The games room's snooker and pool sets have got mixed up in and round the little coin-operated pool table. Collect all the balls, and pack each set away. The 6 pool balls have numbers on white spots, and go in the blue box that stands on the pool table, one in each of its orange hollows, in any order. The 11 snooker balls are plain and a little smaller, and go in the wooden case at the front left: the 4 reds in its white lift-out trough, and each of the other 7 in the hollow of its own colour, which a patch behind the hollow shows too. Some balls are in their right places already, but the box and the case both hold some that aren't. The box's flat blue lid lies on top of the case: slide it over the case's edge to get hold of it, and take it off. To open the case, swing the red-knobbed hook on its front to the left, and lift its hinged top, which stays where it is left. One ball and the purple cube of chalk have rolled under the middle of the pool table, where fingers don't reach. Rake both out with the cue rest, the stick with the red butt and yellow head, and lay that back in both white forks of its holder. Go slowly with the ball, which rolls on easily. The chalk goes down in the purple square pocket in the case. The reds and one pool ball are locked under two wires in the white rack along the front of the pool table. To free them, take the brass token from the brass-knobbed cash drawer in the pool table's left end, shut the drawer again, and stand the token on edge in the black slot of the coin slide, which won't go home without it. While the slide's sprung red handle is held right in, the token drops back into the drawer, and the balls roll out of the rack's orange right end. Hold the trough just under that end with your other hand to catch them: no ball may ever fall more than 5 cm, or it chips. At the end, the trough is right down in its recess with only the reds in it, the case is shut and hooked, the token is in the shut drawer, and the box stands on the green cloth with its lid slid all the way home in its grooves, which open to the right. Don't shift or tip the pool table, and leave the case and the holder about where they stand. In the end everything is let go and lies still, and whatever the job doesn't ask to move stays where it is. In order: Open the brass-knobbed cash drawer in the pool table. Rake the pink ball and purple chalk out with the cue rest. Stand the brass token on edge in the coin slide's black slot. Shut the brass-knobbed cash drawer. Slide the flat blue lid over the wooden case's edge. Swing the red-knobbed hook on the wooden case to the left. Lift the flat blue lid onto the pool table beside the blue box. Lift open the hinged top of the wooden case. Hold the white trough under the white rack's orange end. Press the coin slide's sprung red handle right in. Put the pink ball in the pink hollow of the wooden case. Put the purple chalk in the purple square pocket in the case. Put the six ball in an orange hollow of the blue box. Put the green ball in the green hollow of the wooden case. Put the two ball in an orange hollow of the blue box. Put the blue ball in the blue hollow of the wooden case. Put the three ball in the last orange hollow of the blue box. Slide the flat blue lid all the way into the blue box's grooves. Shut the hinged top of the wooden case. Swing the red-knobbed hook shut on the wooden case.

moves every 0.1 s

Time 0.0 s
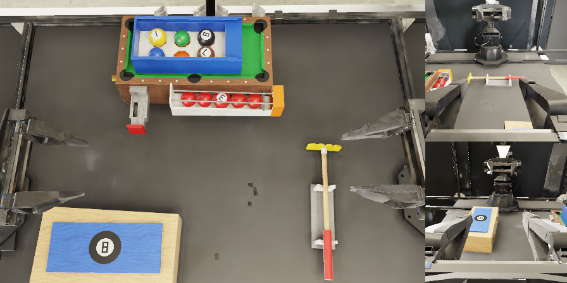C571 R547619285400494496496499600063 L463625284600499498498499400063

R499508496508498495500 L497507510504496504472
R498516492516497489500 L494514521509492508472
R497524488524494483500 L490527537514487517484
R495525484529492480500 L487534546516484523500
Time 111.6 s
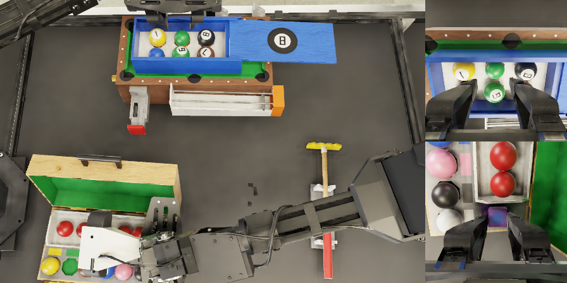C571 R480682267480596519507482598021 L490650357500598518600500499039

R501500494 L501517501
R501499493 L500523500
R501499494 L499525500
R501499494 L498524500
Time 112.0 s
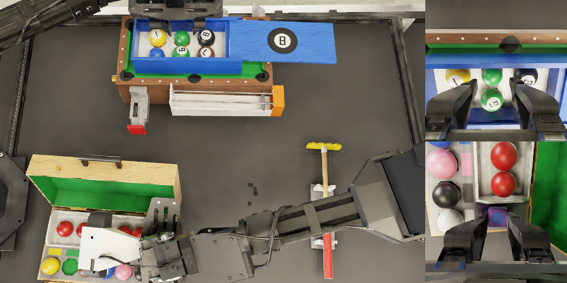C571 R480682267479596519507482598021 L490656357502598519600498499039

R501499494 L498524499
R501499497 L498518499
L498512500
R500500498 L497510499
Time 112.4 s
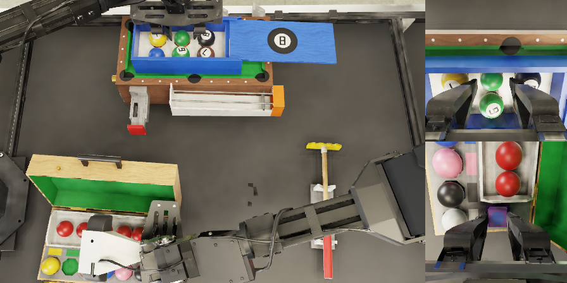C571 R480682266479596519506482598021 L490658357502598519600498499039

L497509499
R499501500 L498509499
R499501500 L498508499
L498507500
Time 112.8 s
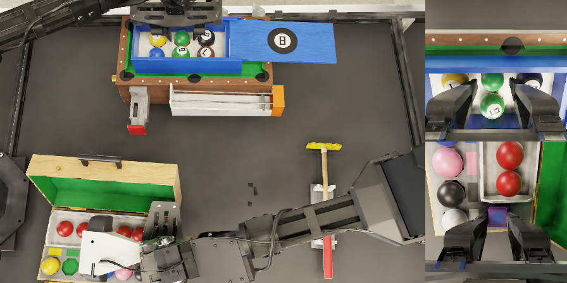C571 R480683265480596519506482598021 L490659357502598519600499498039

L499507500
L499504500
L499503500
hold
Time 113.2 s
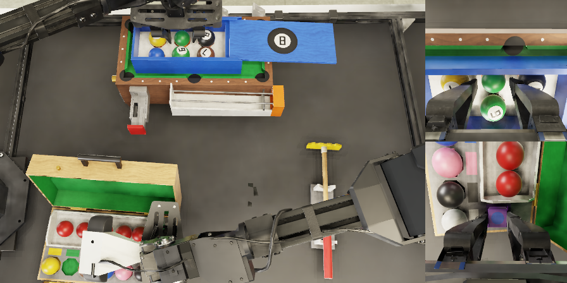C571 R480683266480596519506482598021 L490661357501598518600500498039

hold
hold
hold
R499499499500500500514 L500500501500500500461
R499498500500500500509 L500500501500499500461
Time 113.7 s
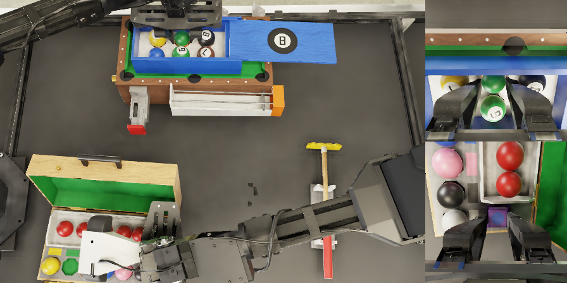C571 R480683266480596519507482598022 L490661357501598518600500498028

R500499500500500500506 L500500500500499500472
L500500500500500500472
L500500500500500500472
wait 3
R501489501 L500486500
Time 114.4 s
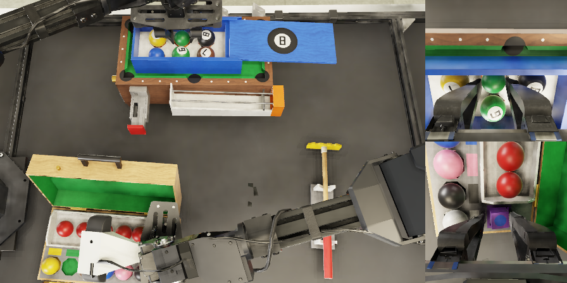C571 R480683265480596519507482598030 L490661357501598518600500499028

R502477501 L500473500
R510466495 L499460496500501499490
R517455489 L497453491500503499490
R533455485 L490458475499508499490
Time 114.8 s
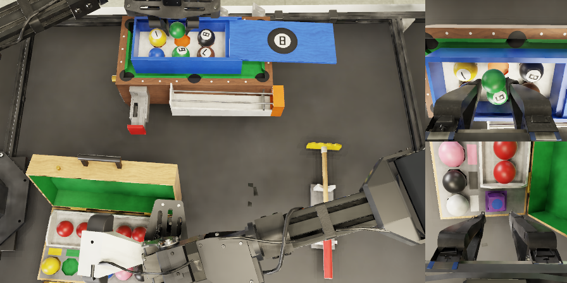C571 R484674264481596519507482598030 L488651355498599516600503498028

R546462485 L484465460499512499490
R557469490500498502500 L477475443499517498490
R563475496501497503500 L471481433499521498490
R562482510505486508500 L468483429500523496490
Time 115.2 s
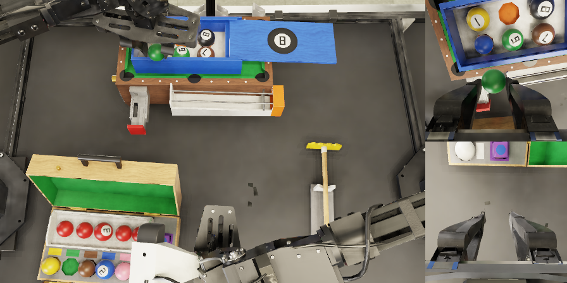C571 R501664260479596519505482598030 L481644339501599515598502481028

R560488521509475512500 L467485428500524495490
R552494529511468516500 L467488429500525493490
R546498533512465517500 L467490429501527492490
R543501537514465519500 L467490430501529490490
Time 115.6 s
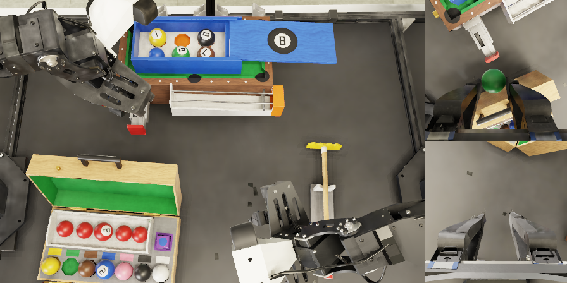C571 R522659270451586517471466589030 L468638311514598513585495448028

R543503540515466521500 L467491429501531489490
R543504545516468522500 L469498433500531491490
R544506547517469522500 L471505435500532493490
R546507552521476522500 L472523440500532499490
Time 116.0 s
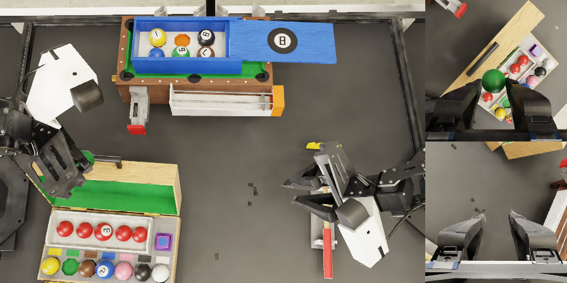C571 R537657285423563508455437563030 L456637287529596506558487420028

R548507556523484522500 L473538443500532505490
R549509558527490518500 L473550446502533510490
R547510559527496516500 L472555447503533513490
R530510538515500510500 L481538466502521509490
